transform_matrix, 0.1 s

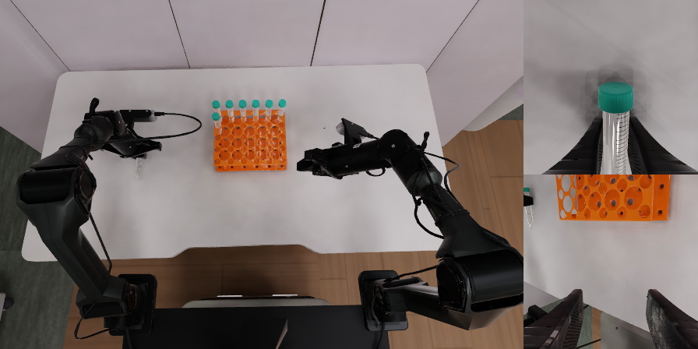R 285 -131 182, 11 63 -77, -1 -77 -64, 45. L 392 333 14, 4 -1 -100, -2 -100 0, 16. Camera 34 -9 921, 30 -1 -95, -2 -100 1
right matrix: 0.994 -0.015 0.113 0.285 -0.083 -0.770 0.633 -0.131 0.077 -0.638 -0.766 0.182; gripper: 0.045
left matrix: 0.999 -0.018 0.041 0.392 -0.018 -1.000 -0.005 0.333 0.042 0.004 -0.999 0.014; gripper: 0.016

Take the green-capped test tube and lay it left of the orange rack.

right matrix: 0.994 -0.015 0.112 0.285 -0.083 -0.770 0.633 -0.131 0.076 -0.638 -0.766 0.182; gripper: 0.046
left matrix: 0.999 -0.018 0.040 0.392 -0.018 -1.000 -0.001 0.333 0.040 0.001 -0.999 0.009; gripper: 0.001
